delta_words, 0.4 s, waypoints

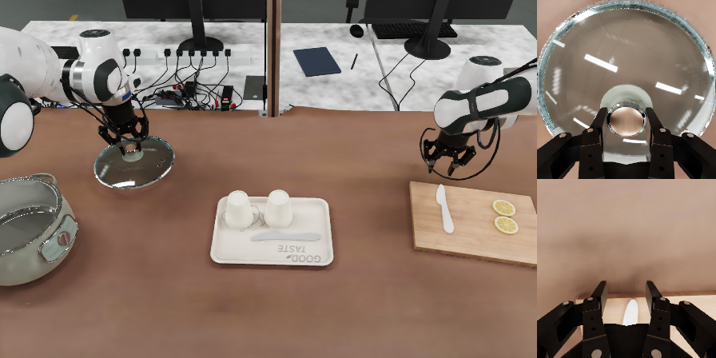R 500 826 865, 0 100 0, 98 0 -22, 50. L -400 786 913, 1 100 0, 93 -1 36, 41. Camera 874, 0 71 71, 100 0 0

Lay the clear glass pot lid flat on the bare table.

R left 18 up 7 near 147 ccw 1 open 1 L left 1 tipaway 0 close 40
